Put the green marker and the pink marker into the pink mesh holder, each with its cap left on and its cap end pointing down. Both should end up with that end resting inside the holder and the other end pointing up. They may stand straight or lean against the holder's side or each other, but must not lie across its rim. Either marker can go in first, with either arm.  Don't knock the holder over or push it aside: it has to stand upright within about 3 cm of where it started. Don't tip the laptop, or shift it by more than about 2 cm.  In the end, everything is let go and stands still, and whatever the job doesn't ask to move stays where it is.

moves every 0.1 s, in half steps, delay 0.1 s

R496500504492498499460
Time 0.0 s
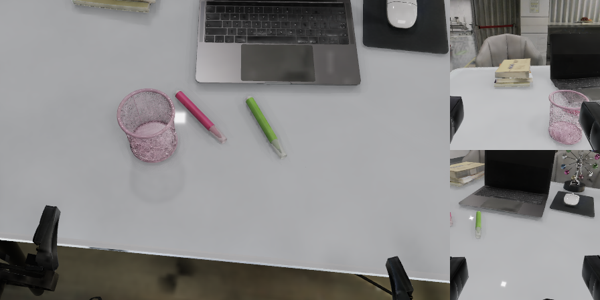C564 R562645288479520596597493523089 L436635299516498599599505484089

R495500508484498497460
R483498521470494494469
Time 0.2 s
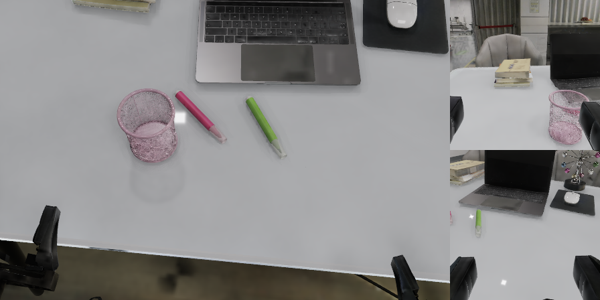C564 R561647288479523595597493523065 L436635299516498599599505484089

R474484534461490493488
R459474553457488491500
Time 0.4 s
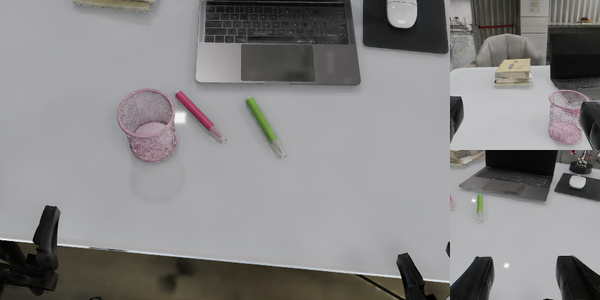C564 R560649290478534591597494525045 L436635299516498599599505484089

R450476566457486491500
R439484580457486491500
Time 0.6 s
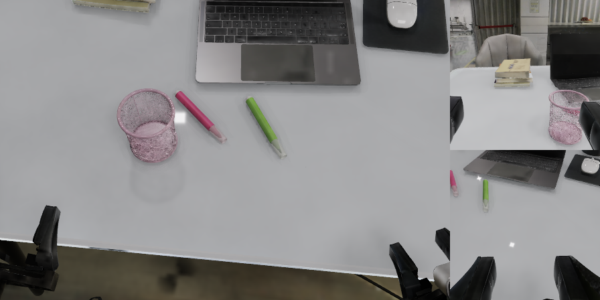C564 R557648293476547585595495530044 L436635299516498599599505484089

R432490589459484489500
R421498604463484488500
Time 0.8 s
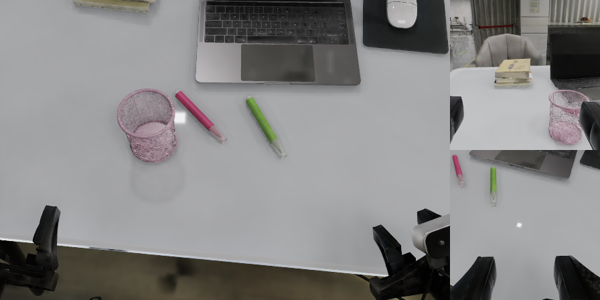C564 R552648299474559576594497534044 L436635299516498599599505484089

R413504612467484488500
R406514623471488490500
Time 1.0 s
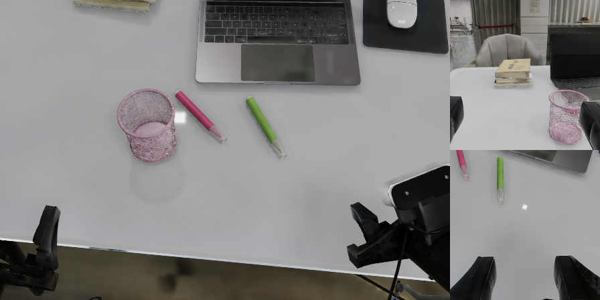C564 R546650308473569567592498539044 L436635299516498599599505484089

R403520629475490492500
R405528631480494493500
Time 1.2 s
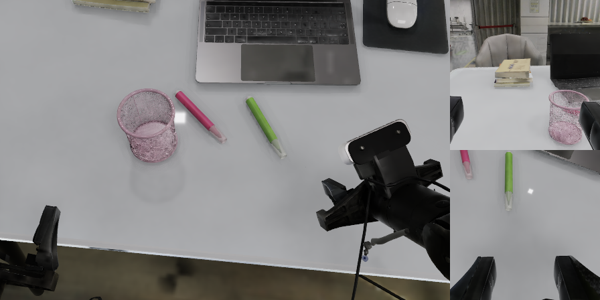C564 R538654318473577558591499543044 L436635299516498599599505484089

R409532630483496493500
R424528615490498495500
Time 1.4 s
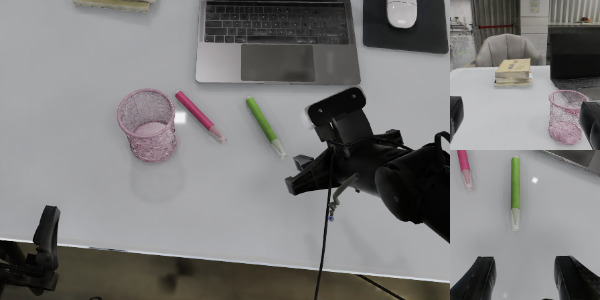C564 R530659329474582552590500544044 L436635299516498599599505484089

R435518601494500496500
R457498571498500498500
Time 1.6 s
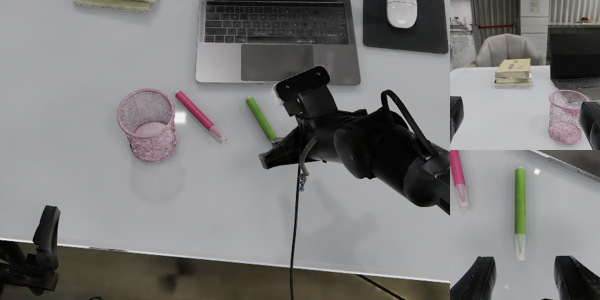C564 R523666339476585547590501544044 L436635299516498599599505484089

R471482550
R486462527
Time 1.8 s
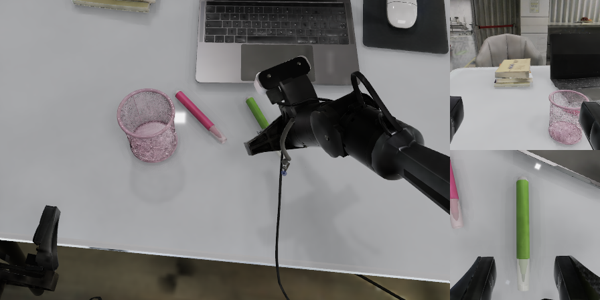C564 R519671345477587544590501544044 L436635299516498599599505484089

R493450515506500502500
R497444508506500502500
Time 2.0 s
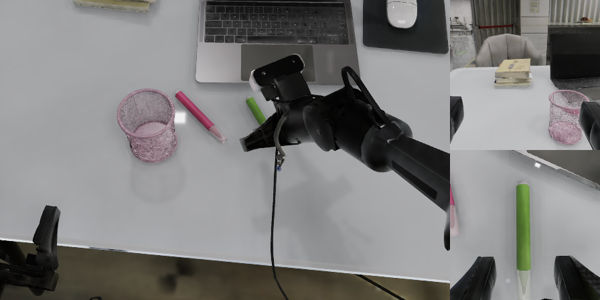C564 R518673346477587544590501544044 L436635299516498599599505484089

R498442506508500501500
R498442504508498501500
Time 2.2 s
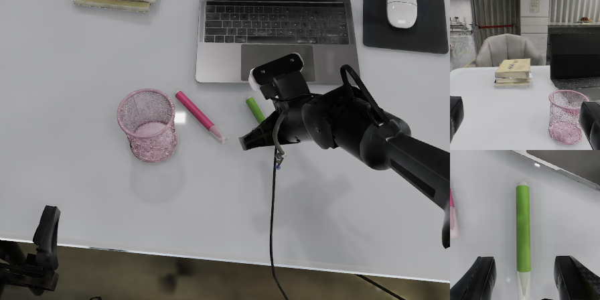C564 R518673347478587543590502543044 L436635299516498599599505484089

R498442504508498501500
R498448504508498501500
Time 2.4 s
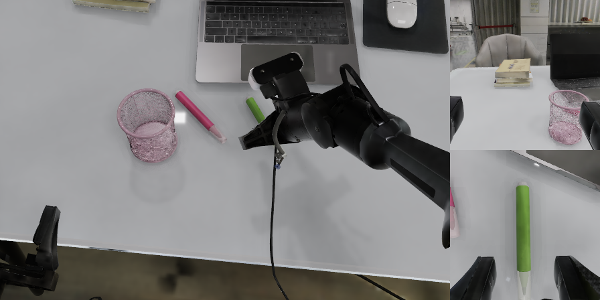C564 R518671347478587543590501543044 L436635299516498599599505484089

R498460504506500502500
R500480502
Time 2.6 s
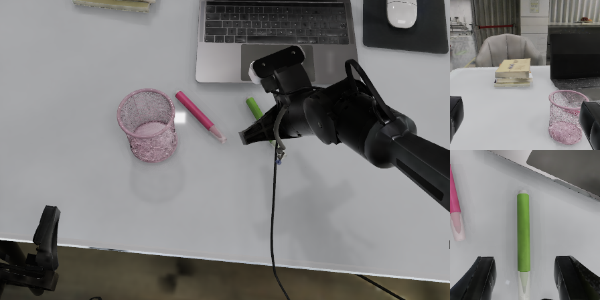C564 R518667347477586545590501544044 L436635299516498599599505484089

R500492500
hold
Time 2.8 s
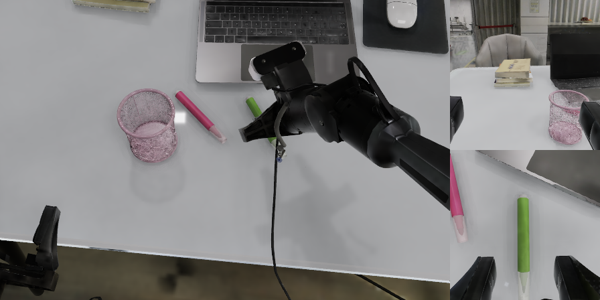C564 R518666347477586546590500544044 L436635299516498599599505484089

hold
hold
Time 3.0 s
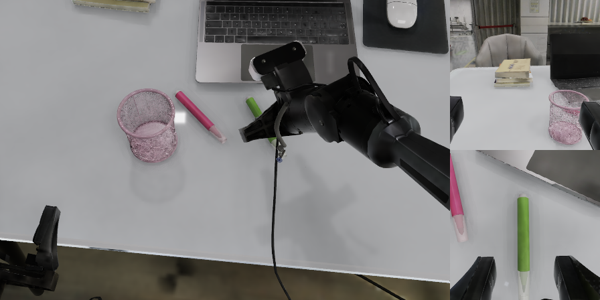C564 R518666347477586546590501544044 L436635299516498599599505484089

hold
R493508513496500498490
R488518527490500495490
R477540546477498488495
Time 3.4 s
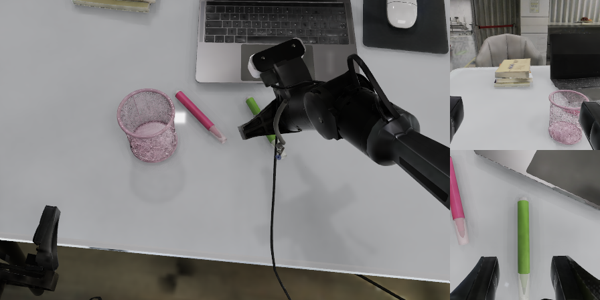C564 R517665349477586546590501544037 L436635299516498599599505484089

R470562556467498482500
R471572550460498479500
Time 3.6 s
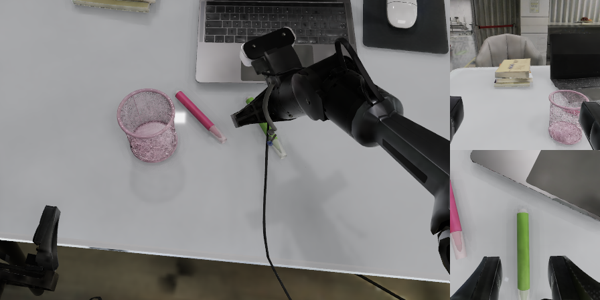C564 R515667354480589541590500544034 L436635299516498599599505484089

R475572542456500479500
R484564523467500484500
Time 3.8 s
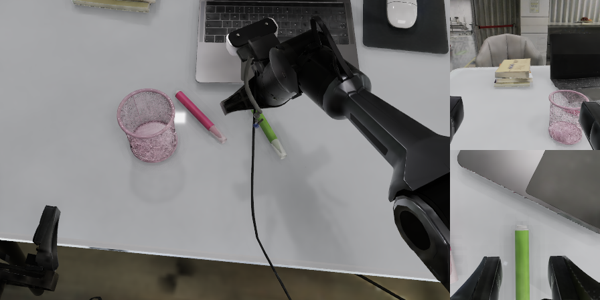C564 R512673360485594532590499544034 L436635299516498599599505484089

R491554511477498492500
R496538500488498495500
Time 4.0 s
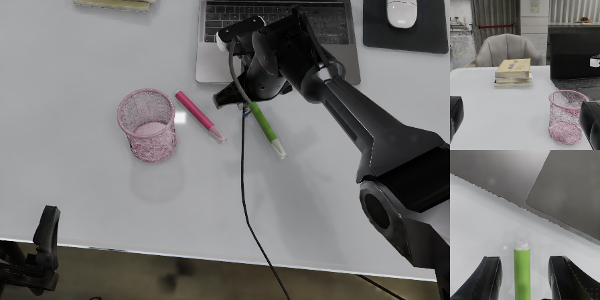C564 R510679363489596524590499543034 L436635299516498599599505484089

R498524496492498499500
R499510492494498498500
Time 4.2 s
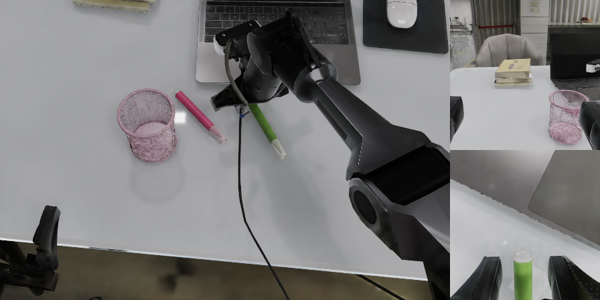C564 R510683364490597522590499544034 L436635299516498599599505484089

R501502490
R501502488
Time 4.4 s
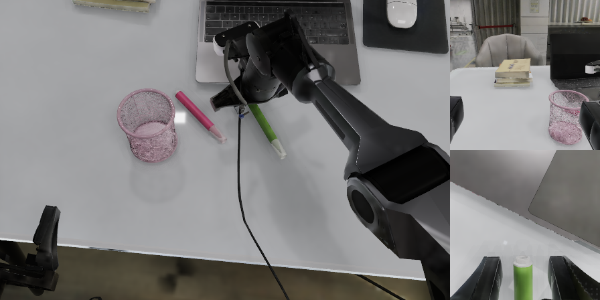C564 R510683364490597522590499544034 L436635299516498599599505484089

R503502488
R503502488
R503502488
R503502490
R503502490
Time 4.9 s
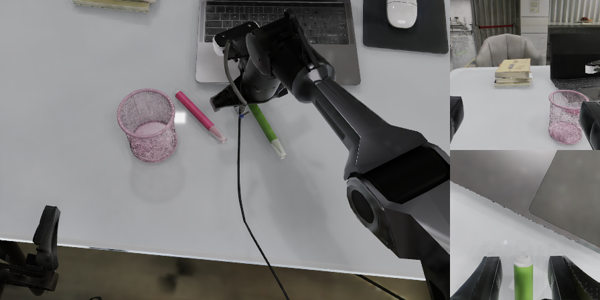C564 R510683364490597521590499544034 L436635299516498599599505484089

R501500492
R502500496
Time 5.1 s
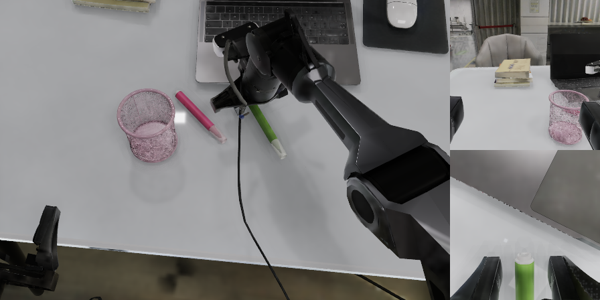C564 R510683363490597520590500544034 L436635299516498599599505484089

hold
hold
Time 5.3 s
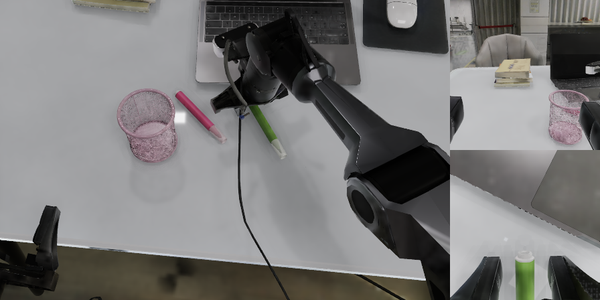C564 R510683363490598520590500544034 L436635299516498599599505484089

hold
hold
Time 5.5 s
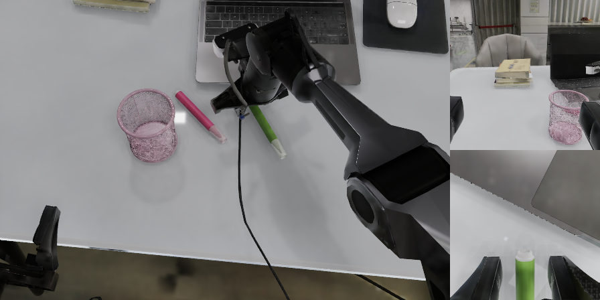C564 R510683363491598520590500544034 L436635299516498599599505484089

R500500500500500500474
R500500500500500500474
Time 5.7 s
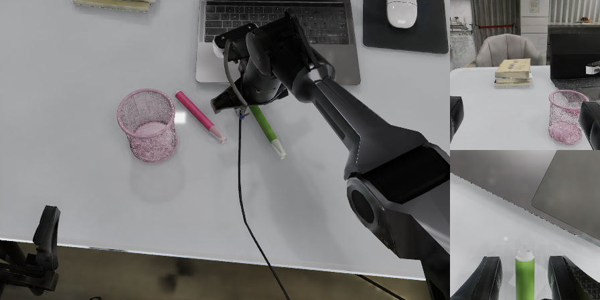C564 R510683363491598520590500544027 L436635299516498599599505484089

R498500500502500502488
hold
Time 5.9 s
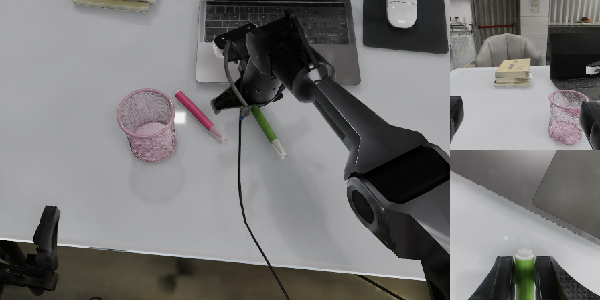C564 R510683362491598519590500545013 L436635299516498599599505484089

hold
hold
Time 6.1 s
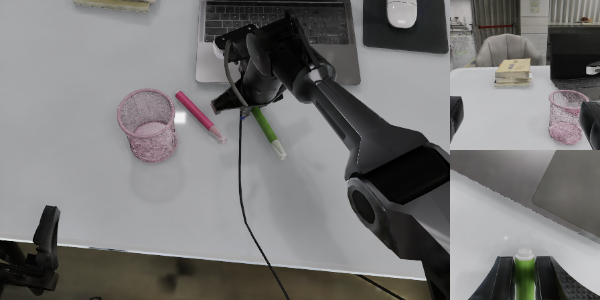C564 R510683362491598519589500545013 L436635299516498599599505484089

R498488504506500504490
R498476504510500505490
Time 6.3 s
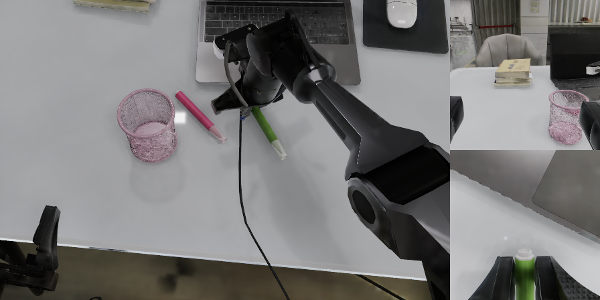C564 R510683362491598520589500545013 L436635299516498599599505484089

R494436504525498514504
R488396505540496521500
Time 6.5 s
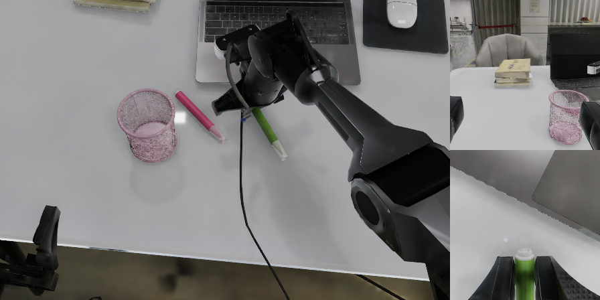C564 R510682361490597521589500545013 L436635299516498599599505484089

R476356506556494530490
R466334504564494534490
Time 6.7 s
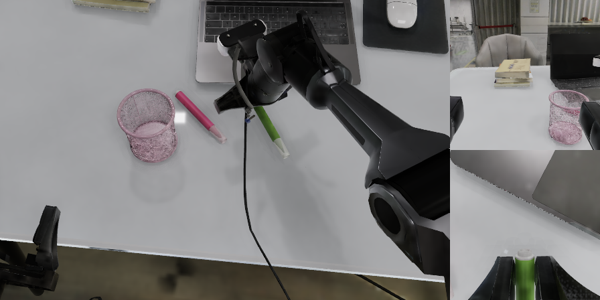C564 R510674361484594531589500546013 L436635299516498599599505484089

R452328499569490537504
R444328498569488539500
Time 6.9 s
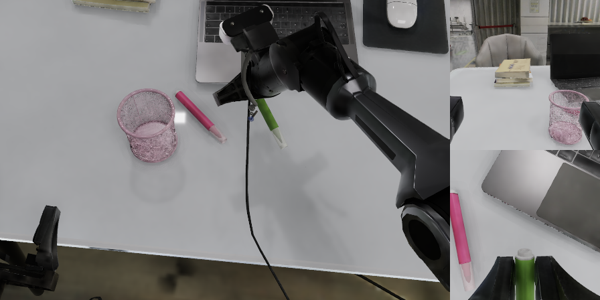C564 R508661360475586545588500548013 L436635299516498599599505484089

R432330499569486539490
R422332497567484542490
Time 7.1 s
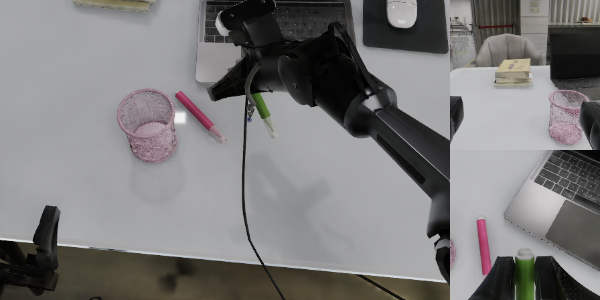C564 R504648359466574558586500551013 L436635299516498599599505484089

R401342495567482544504
R389350491567480546500
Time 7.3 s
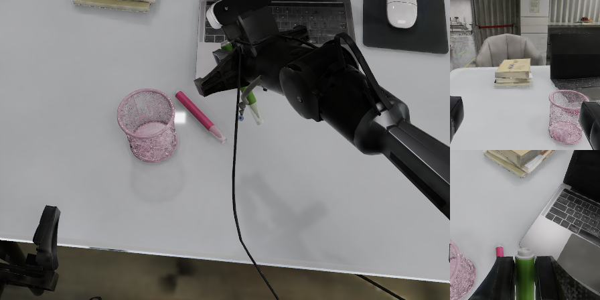C564 R497637357456560567583500555013 L436635299516498599599505484089

R369380487563476548490
R354404482562474550490
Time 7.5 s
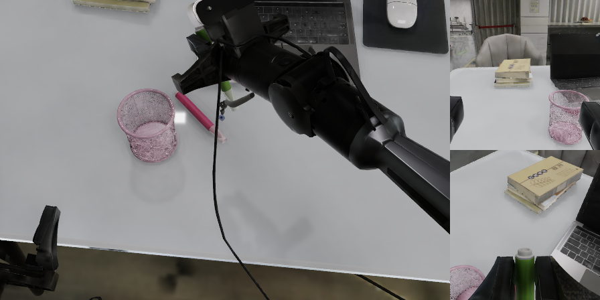C564 R488627356446544572580499560013 L436635299516498599599505484089

R360442481553476546504
R372476481545478541500
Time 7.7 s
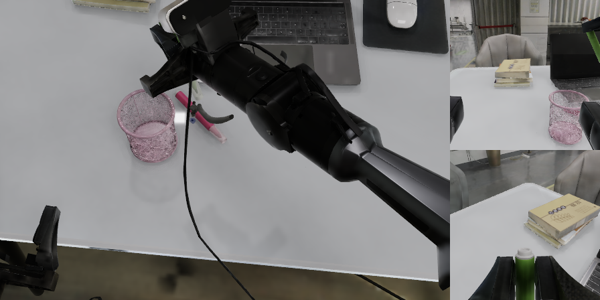C564 R476622354437528572575499566013 L436635299516498599599505484089

R409484488534486532500
R439478492526490526500
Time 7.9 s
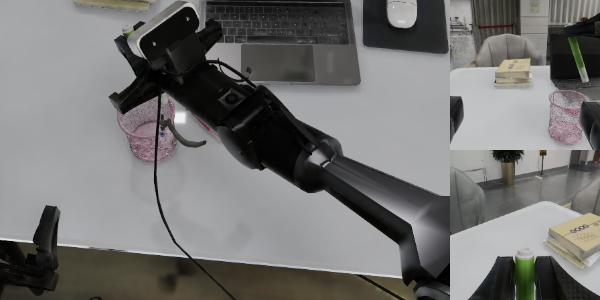C564 R466625351431518570571499571013 L436635299516498599599505484089

R468462500522496523500
R484448505517498521500
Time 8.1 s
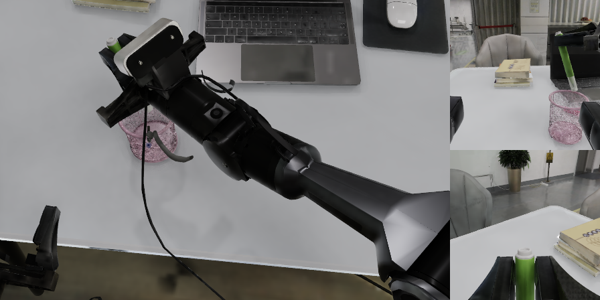C564 R462628350428514568569498573013 L436635299516498599599505484089

R491446509515500519490
R493446509515500517504
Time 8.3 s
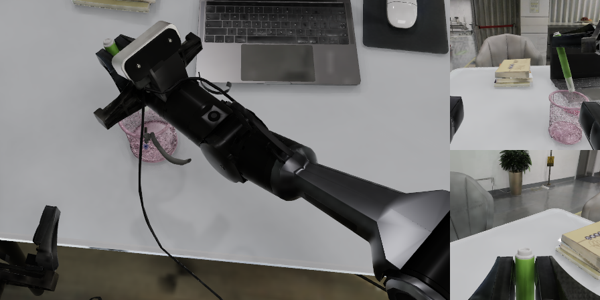C564 R461628350428513568569498573013 L436635299516498599599505484089

R492448507515500517500
R494450506513500517500
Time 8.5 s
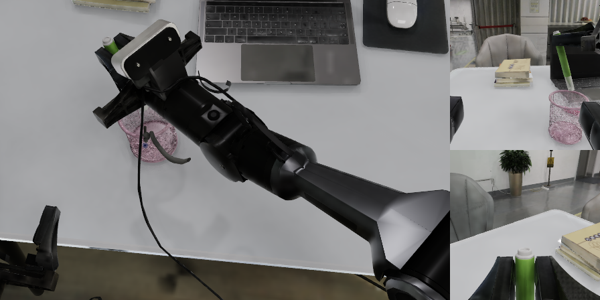C564 R461627350428512568569498573013 L436635299516498599599505484089

R496458504511500513500
R498472502509500509490
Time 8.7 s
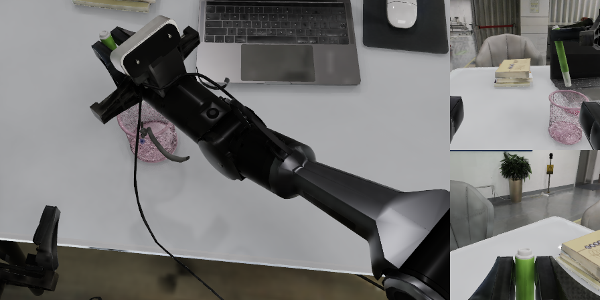C564 R460624350428507569569498573013 L436635299516498599599505484089

R498484502504500506504
R500494502
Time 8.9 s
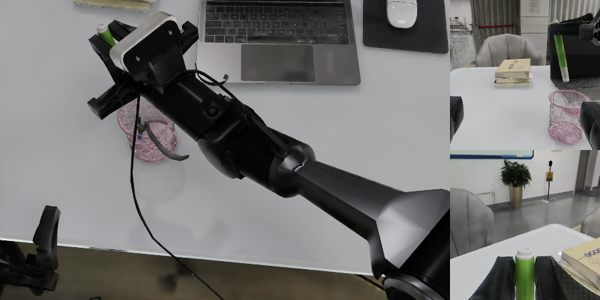C564 R460621351427504569569498573013 L436635299516498599599505484089

hold
hold
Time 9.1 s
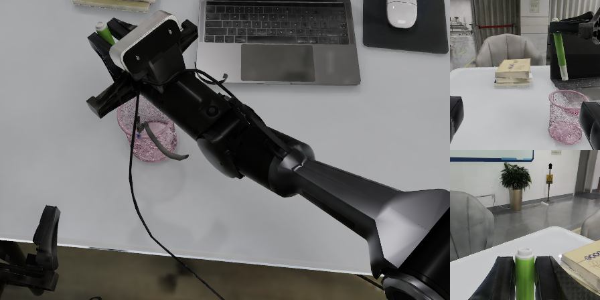C564 R460621351427503569569498573013 L436635299516498599599505484089

hold
R502524500
R502544500
R506586494
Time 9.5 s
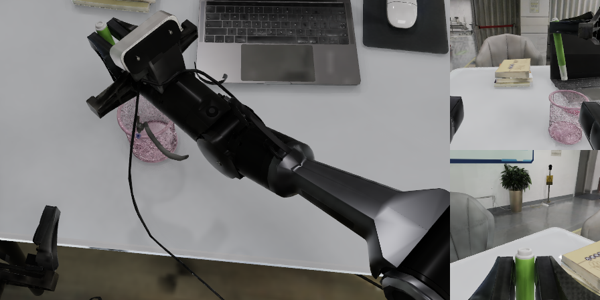C564 R460621351427502569569498573013 L436635299516498599599505484089

R511622491498502500500
R513630487
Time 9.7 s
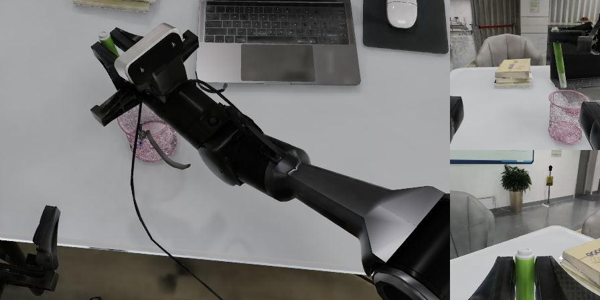C564 R460628350427501569569499573013 L436635299516498599599505484089

R515624485
R513598485
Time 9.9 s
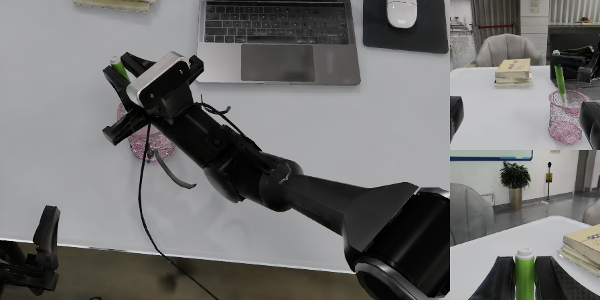C564 R462639350428502569569500572013 L436635299516498599599505484089

R513576485
R509552487
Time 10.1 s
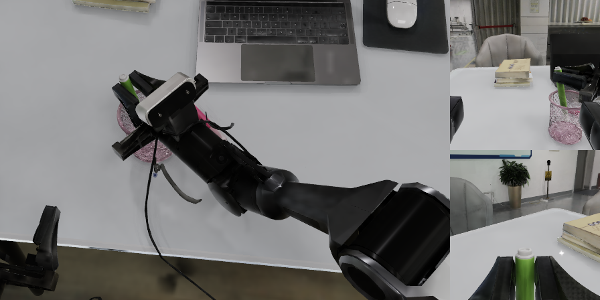C564 R463647349428502569569500572013 L436635299516498599599505484089

R507538489
R506522494
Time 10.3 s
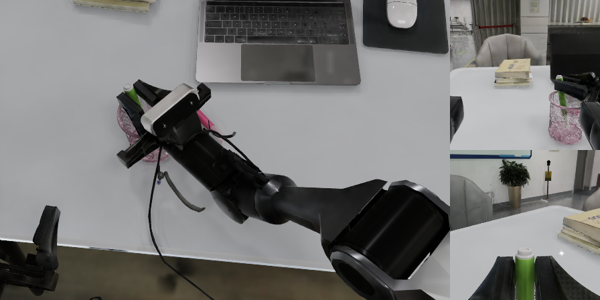C564 R463651348428501569569500572013 L436635299516498599599505484089

R504514494
R502510494
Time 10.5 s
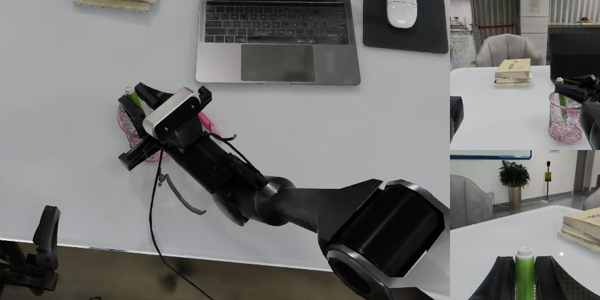C564 R464652348428501569569500572013 L436635299516498599599505484089

R502510494
R504512494
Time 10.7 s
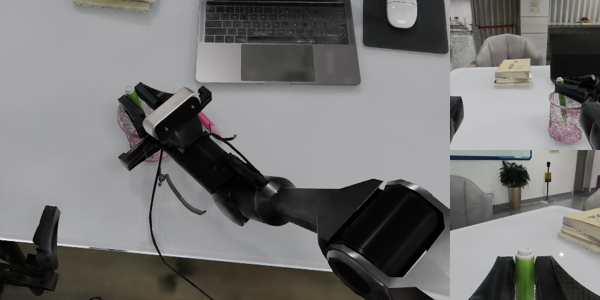C564 R464652348428501569569500572013 L436635299516498599599505484089

R502510494
R502508496
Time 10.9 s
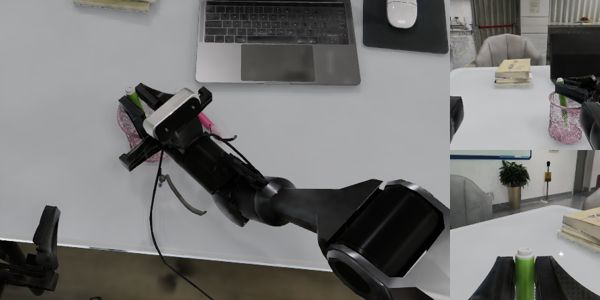C564 R464652348428501569569500572013 L436635299516498599599505484089

R500504498
R500504498
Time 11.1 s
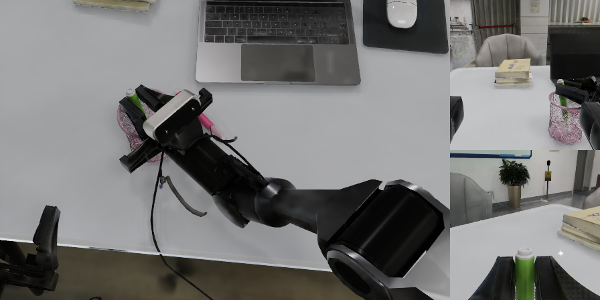C564 R464653347428501569569499572013 L436635299516498599599505484089

hold
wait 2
R500502498500498498530
